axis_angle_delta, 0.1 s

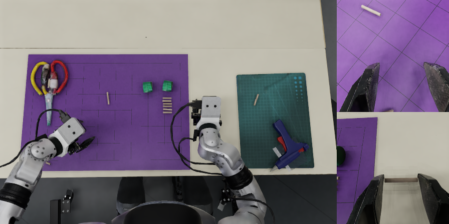R 327 -122 44, 81 -1 -59, -2 -100 0, 36. L 245 218 47, 43 -48 -76, -79 -61 -6, 49. Camera 149 1 864, 18 -2 -98, -1 -100 2

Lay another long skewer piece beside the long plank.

right position: -1.3 3.7 0.4; rotation: -0.11 0.67 0.74 0.6; gripper: 2.4
left position: -0.4 2.8 0.1; rotation: -0.23 0.20 0.95 4.9; gripper: 5.0
